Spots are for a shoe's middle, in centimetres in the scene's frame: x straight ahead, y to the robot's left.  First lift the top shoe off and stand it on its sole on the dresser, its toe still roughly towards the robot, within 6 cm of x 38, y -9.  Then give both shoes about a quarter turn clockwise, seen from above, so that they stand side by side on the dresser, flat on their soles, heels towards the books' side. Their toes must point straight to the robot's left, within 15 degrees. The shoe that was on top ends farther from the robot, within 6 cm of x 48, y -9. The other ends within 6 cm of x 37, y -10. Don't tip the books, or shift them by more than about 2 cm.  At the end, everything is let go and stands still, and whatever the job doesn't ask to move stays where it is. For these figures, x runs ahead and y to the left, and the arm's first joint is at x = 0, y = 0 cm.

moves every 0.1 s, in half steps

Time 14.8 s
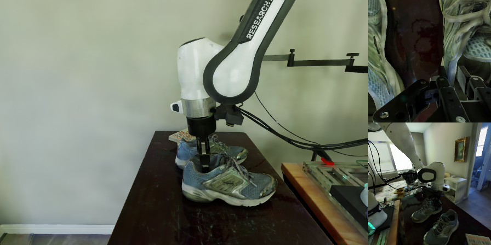C519 R516579373512599504495504400027e584428343

R504502500501500497523
R508496507501502497514
R505492509501502497506
R505492509
R506492508
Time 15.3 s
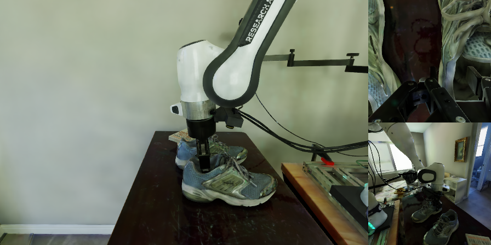C519 R516580373512599504495504400046e583429343

R507492505
R505494502
R506494499
R504494498
R504494498
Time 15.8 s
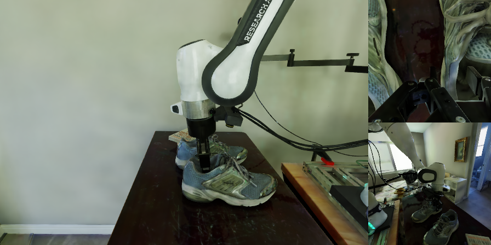C519 R516580374513599504494504400046e584428343

R502456499
R502418499
R498384513501496502500
R495366525499494503500
R491394552499490503500
